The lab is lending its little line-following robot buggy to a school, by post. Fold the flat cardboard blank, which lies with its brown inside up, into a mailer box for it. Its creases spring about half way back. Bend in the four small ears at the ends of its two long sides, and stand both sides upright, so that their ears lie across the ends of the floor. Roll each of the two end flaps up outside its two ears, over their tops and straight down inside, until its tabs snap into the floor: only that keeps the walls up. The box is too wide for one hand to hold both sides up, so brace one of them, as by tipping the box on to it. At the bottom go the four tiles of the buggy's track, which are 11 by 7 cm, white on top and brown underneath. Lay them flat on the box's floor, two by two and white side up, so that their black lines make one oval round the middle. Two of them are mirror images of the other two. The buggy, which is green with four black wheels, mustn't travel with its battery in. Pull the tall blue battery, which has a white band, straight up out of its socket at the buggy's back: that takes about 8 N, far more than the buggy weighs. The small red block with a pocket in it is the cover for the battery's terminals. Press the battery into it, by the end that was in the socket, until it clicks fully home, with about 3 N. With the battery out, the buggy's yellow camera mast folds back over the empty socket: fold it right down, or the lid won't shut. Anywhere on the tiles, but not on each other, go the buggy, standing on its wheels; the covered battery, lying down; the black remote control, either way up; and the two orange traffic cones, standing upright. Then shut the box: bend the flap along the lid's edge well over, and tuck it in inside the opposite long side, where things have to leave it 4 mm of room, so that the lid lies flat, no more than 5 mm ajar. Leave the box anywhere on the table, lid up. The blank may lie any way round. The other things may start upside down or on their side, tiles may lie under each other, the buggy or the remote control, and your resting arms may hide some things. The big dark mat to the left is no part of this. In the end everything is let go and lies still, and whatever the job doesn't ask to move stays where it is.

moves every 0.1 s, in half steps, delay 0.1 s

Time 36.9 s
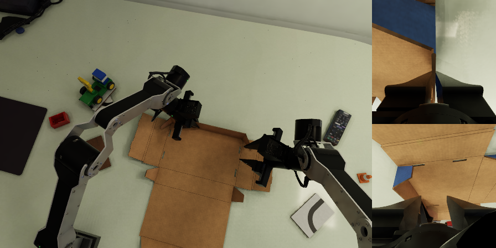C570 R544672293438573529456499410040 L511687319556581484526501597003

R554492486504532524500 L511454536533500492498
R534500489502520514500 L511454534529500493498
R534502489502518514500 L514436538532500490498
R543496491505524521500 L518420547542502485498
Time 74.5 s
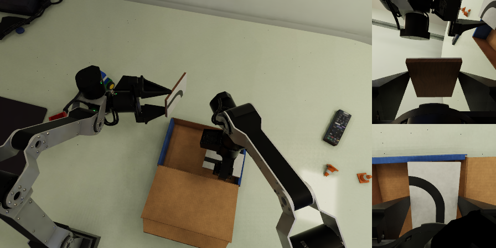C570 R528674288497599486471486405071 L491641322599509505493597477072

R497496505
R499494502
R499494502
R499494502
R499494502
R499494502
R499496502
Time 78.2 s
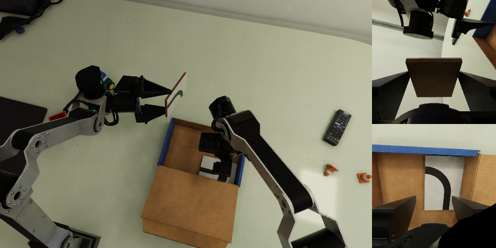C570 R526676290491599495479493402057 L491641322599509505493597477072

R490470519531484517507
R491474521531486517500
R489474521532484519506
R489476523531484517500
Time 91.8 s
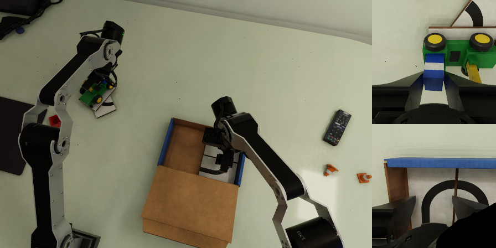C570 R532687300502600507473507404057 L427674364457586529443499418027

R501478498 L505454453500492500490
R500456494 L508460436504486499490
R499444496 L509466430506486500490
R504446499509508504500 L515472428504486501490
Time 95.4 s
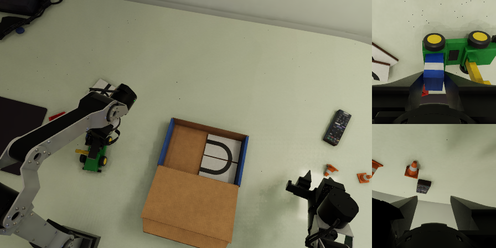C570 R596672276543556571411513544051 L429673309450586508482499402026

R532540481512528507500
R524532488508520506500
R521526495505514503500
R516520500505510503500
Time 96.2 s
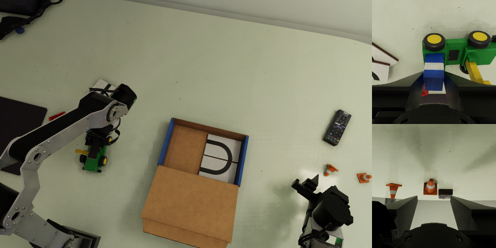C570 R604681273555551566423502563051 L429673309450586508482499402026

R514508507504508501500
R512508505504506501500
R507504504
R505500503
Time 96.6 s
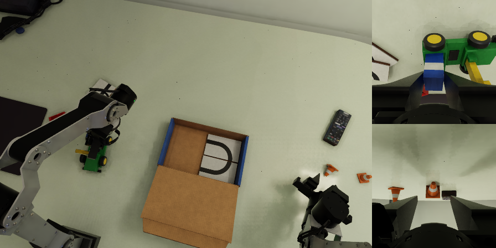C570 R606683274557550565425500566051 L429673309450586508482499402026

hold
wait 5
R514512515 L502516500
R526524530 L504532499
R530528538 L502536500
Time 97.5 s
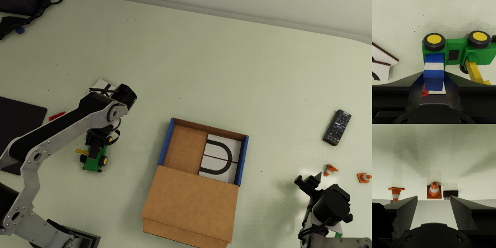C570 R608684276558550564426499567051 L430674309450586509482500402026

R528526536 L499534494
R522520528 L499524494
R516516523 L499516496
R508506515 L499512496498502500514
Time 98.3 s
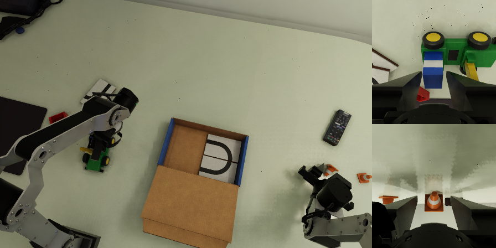C570 R614689283558550564426499568051 L430677309450586510481501402037

L500508498
R498500500500498500460 L500506498
R500500500500500500460
R500502498500500500467
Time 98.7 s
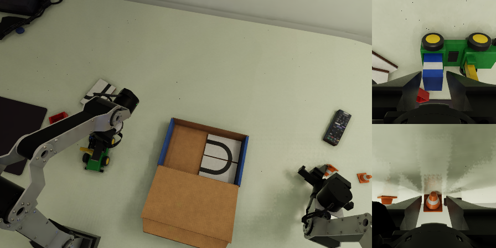C570 R614689283558550565426499567029 L430678309450586510481500402037

R500500498500500500486
R500500500500500500486
R502500500500500500486
L499476504498504500500
L498454507498508499500
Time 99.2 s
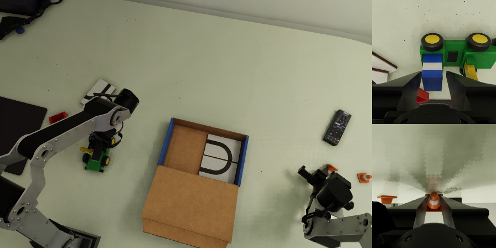C570 R614689283558550565426499567020 L430678309449586509481499402037

L497456521495522497507
L498464532494532493507
L494478534494534491510
L495484536494534491506
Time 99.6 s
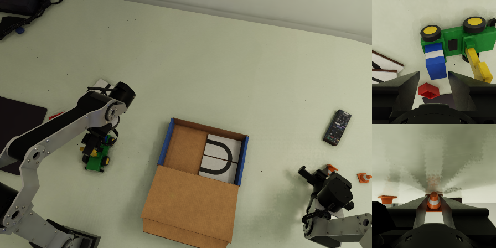C570 R614689283558550565426499567020 L429673312452587511463491408044

R496472499498500500490 L493488539494534493509
R492444500494498501490 L493488539496534493506
R478424504487494505490 L493490537494534493509
R464426503475488508490 L492490535492534494506
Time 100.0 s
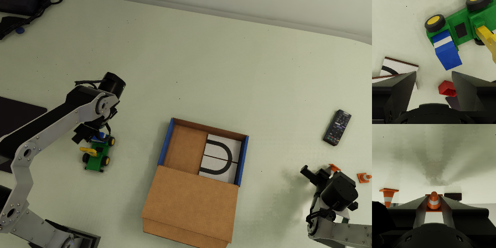C570 R613684282556554562425501566020 L429673318460590516439487422054

R452428504472486511490 L492492539492534492509
R449428509472486511490 L491494537492534492506
R440444509472486511490 L491498535492534494509
R434454509472486511490 L491498535490534494506
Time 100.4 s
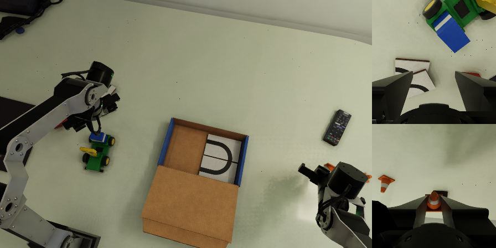C570 R603674281545572552419509558020 L428672325469593519420485442064

R429470506470486512490 L491498537490534494509
R427478504470486512490 L491498537490534494506
R427486504470486512490 L490498534488534495508
R424492503468486512490 L490498534488536495506
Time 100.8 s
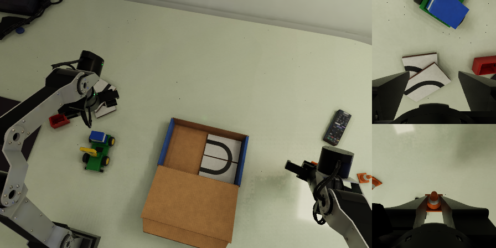C570 R589669280534586539413513547020 L427672331477595520407485466074

R424496503468486512490 L490498534490536494509
R424498503468486512490 L490500534490534494506
R424498503468486512490 L490500534488534495507
R424498503466486513490 L490500534488534495505
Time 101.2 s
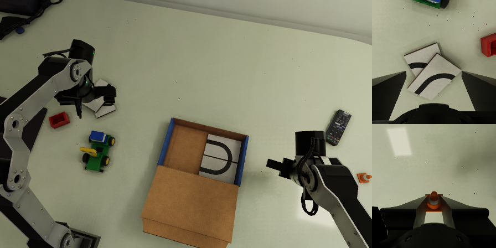C570 R575669279523595520408515535020 L426672337486598517401487494084

R424496503466486513490 L491500535488534495500
R425496505468488512490 L491500535488536495500
R424498503469488514490 L491500535488536495500
R424498503467486515490 L489500536488534495500
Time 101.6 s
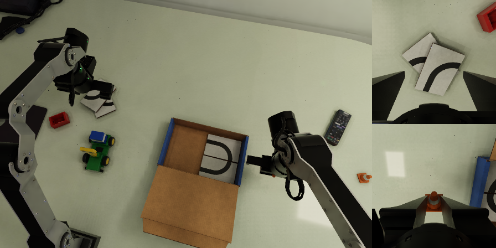C570 R560668278513599499404513523020 L425672343493599511403490521087

R424498503466486513490 L489500536488534495500
R424498503468486512490 L491502535490534494500
R452500504481490507490 L494502524495520497500
R460500504485492506490 L494514518496516499500
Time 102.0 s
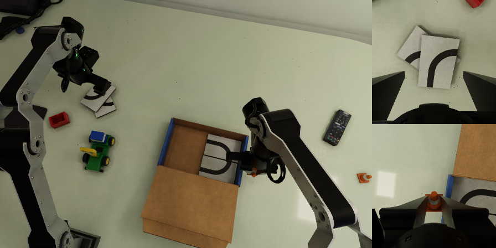C570 R546668277505597477401508512020 L424672349498600505410496544087

R457498501481492507490 L497522511493518498500
R453498502481490507490 L496528509493516498500
R469502502487494505490 L495520505495510497500
R478506502491496504490 L496508501
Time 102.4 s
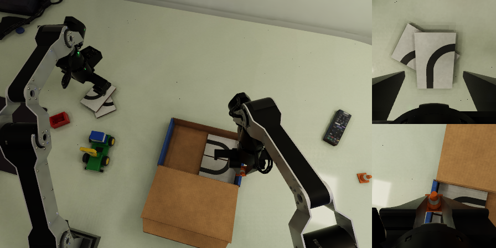C570 R538668277502594466400504507020 L423676351499600502416498554087

R480508501490496502490 L496498501
R480510501490496502490 L496496501
R481510499492496502490 L498496500
R483508498494496501490 L498496499
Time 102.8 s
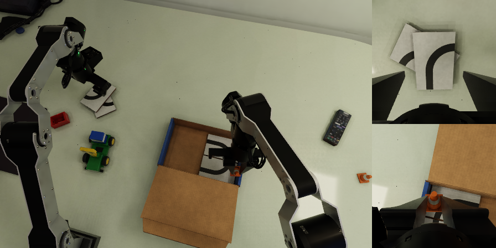C570 R535669278500592461400502505020 L423676352500600502417499555087

R485506498494496501490
R485508498493496504490
R485508500493496504490
R492504500
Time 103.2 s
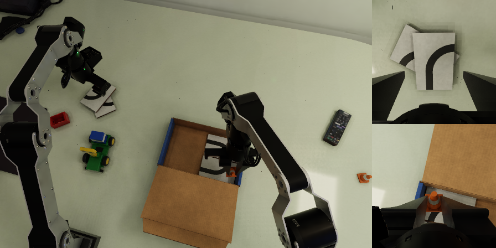C570 R533671277499590457400500502020 L423676351500600501417499555087

R496500499
hold
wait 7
R499522502498500499490 L500530500
R499544504496500499490 L502560500500498500500
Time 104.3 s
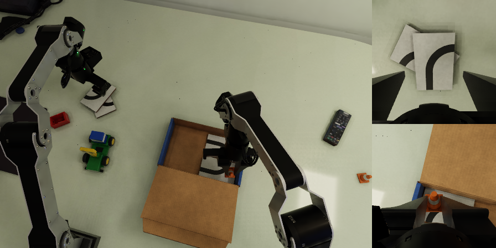C570 R532671277499590456400500501020 L423677352500600502417499555087

R499542504 L501556496
R500544502 L502546493
R500548502498500499490 L501538498
R501542498 L502526500
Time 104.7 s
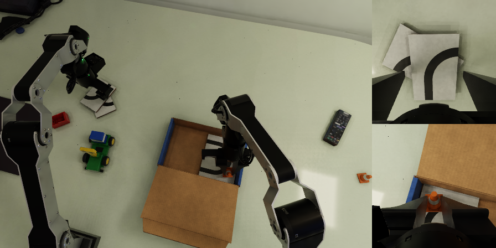C570 R531679278500589454400500501020 L423684352500600502417499555087

R503536495493500498490 L501518498
R501518498 L501510498498498500468
R502508500 L502506500500498500468
L502506500500498500479
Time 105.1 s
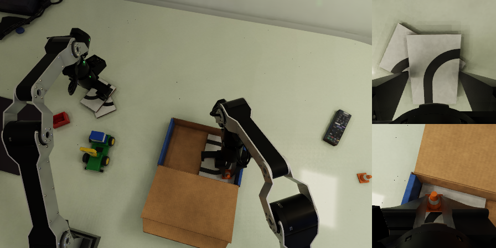C570 R532684278500588452400501501020 L423686352500600502417499555074

L502506500500498500484
L502506500500498500484
L502506500500500500484
R500502500500500500514 L500506500
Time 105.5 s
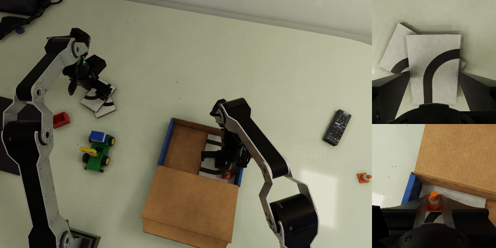C570 R532684278500588452400501501020 L423686352500600502416499555072

R500502502502500500512 L500506500
R500502502502500500509 L500506500
L502504500
L502504500
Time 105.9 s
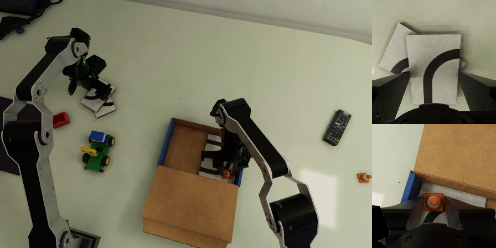C570 R531684278500588452400501501030 L423686352500600502416499555072

L502506500
L500504500
L500504500
R502472514502500501500 L505476497500502500490
R504444530507500502500 L511446493498506500490
R538424534513498503500 L535422475498520500490
R569420528517496504500 L559406466502536500490
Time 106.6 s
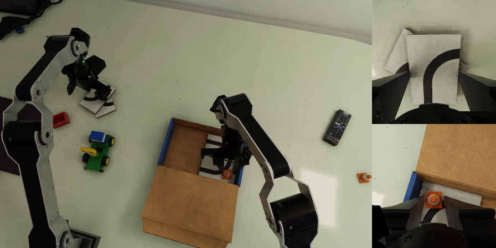C570 R532679280500588453400500500030 L424684349500600498417501556072

R584436512515498500505 L570418459501536498490
R577458501510496499505 L566442458501530498490
R572474492504496499500 L559460458500528498490
R544488495 L538472472500518500490
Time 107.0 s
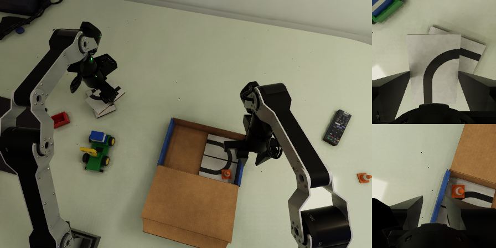C570 R547667283501592462400500496034 L435673342501600498431502573072

R548494496504498499500 L542476471500520500490
R561496497506494500500 L548480463500524498490
R577494495506498499500 L559482456500528498490
R553496497 L544482470501520498490
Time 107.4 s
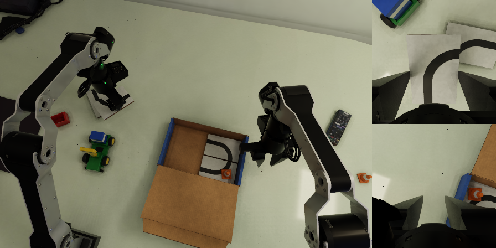C570 R558666282503593464400500493035 L444672336501600495442505581072

R548498496502498500506 L543484473501518498490
R559498495504494501506 L547484467501522498490
R579498494506498499500 L559484458500528498490
R553498497 L546484470502520500490
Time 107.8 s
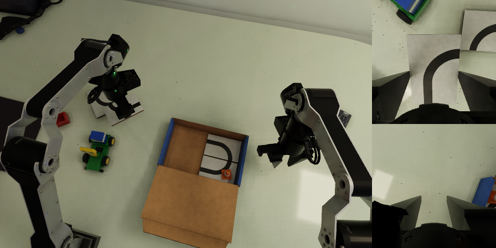C570 R570666282504594467400501491040 L452671330501600493454506588072

R547500498502498501500 L542484471502520500490
R559500497504494501500 L549486467501524498490
R580500496506498499500 L561486457500528498490
R550498495 L544486470501520498490
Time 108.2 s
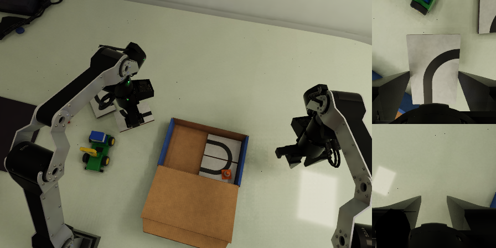C570 R581666281504595469401501488040 L461671323500600492467508594072

R547498498502498501505 L542484471501520498490
R559498497504494501505 L547484467501522498490
R581498496506498499500 L561486457500528498490
R553498499 L544486470500520498490
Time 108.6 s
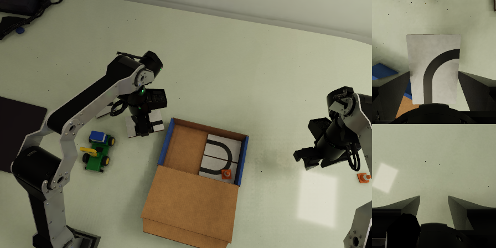C570 R592666280505596471401501485044 L470671317500600491480509598072

R550500502504498501500 L542486471500520498490
R560500501504494501500 L547488465500524498490
R580500498506498500500 L561488455499528496490
R553500499 L543490466500520498490
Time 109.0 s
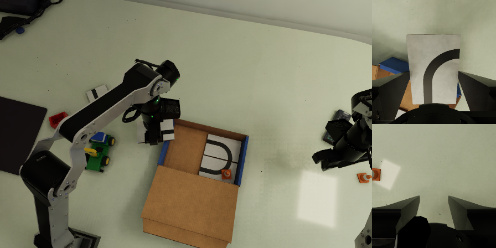C570 R604666280505596474402500482044 L479671311499599490494510599072

R550500502504498499500 L540490469498520499490
R560502501504494501500 L549490465498524499490
R580502498506498500500 L561492457498528499490
R555502498 L543496468498520500490
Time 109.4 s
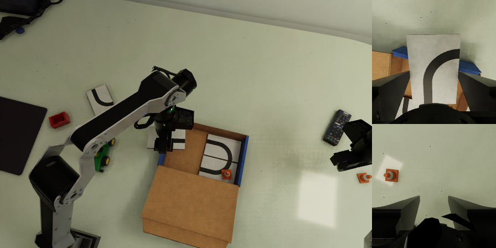C570 R615666279505597477402500480044 L488670304499599489508511599072

R550506502504498499500 L536506472498518500490
R558510502504494501500 L540514469498520500490
R572514498504498501500 L545520466498522499490
R555510498 L538514472498518499490
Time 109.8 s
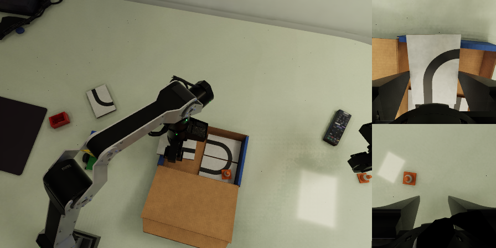C570 R626668279505598480403500477044 L495672298498599488521513597072

R537514501504498499500 L517504487500508500490
R527518499 L506498499
R526522497502498501500 L502496501
R525520494 L500496502
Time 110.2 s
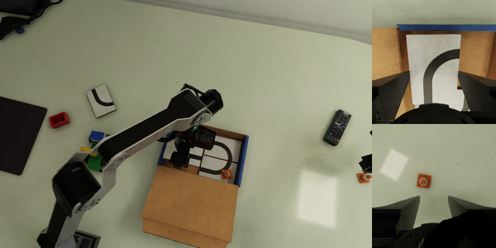C570 R633671279506598482403501476044 L499673296497599487526513596072

R520516497 L500496502
R515510500504500499500 L500496502
R515508500 L500496500
R514510498
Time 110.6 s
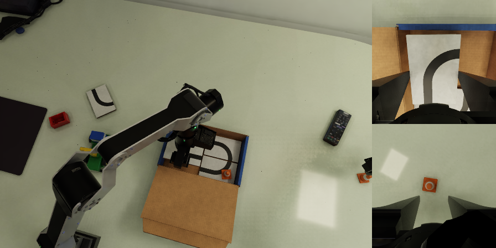C570 R637674278506598482403501476044 L499673296497599487526513596072

R512510497
R510512499500498502500
R508506500
R504502501
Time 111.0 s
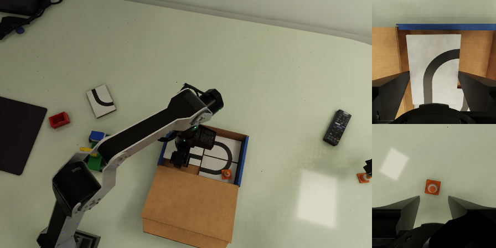C570 R639675278505598482403501475044 L499673296497599487526513596072

hold
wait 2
R503522497 L499524502
R504546493 L497548505498500499490
R501558487 L497562503
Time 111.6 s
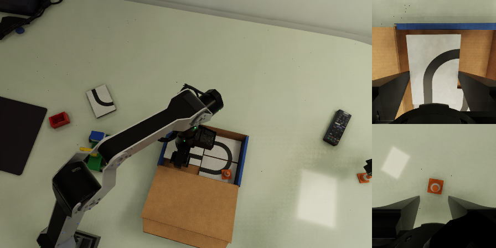C570 R640677278506599484403502475044 L499675296498599488527512596072

R498558484 L494568500
R499544488 L495554497
R499534490 L497538497
R499518494 L498520499
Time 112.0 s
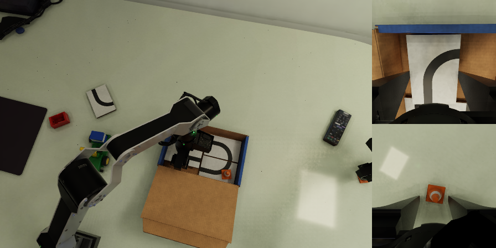C570 R640686276506598484403502475044 L499684296498599487527513595072

R499508496 L500510500
R500502498500500500461 L500506500500500500514
R500502498500500500461 L500506500500500500509
R500502498500502500474 L500506500500500500507
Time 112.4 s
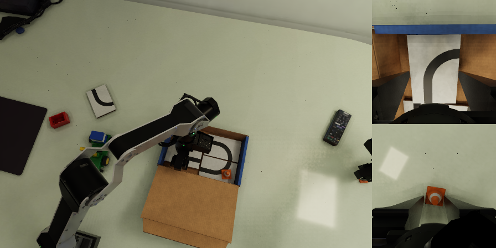C570 R640688276506598483403501475025 L499686296498599487527513595077

R500500498500500500487 L500504500
R500500498500500500487
R500502498500500500487
L499504494500500500488
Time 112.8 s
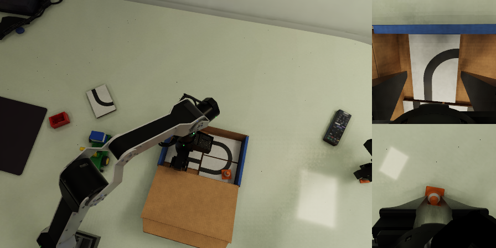C570 R640688276506598484403501475019 L499686296498599487527513595080

L497504486500500500488
L496502483500500500480
L496498483500500500486
L498494486500500500492
